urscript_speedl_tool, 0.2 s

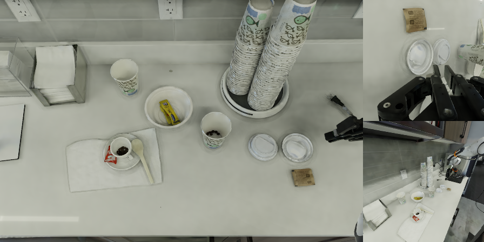R 407 772 335, -70 72 -2, -72 -70 0, 16. Camera 893, -1 89 45, 100 1 0

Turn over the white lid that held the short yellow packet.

speedl(in_tool([0.004, -0.060, 0.064, 0.00, 0.00, 0.00]), a=5)
rq_move(208)
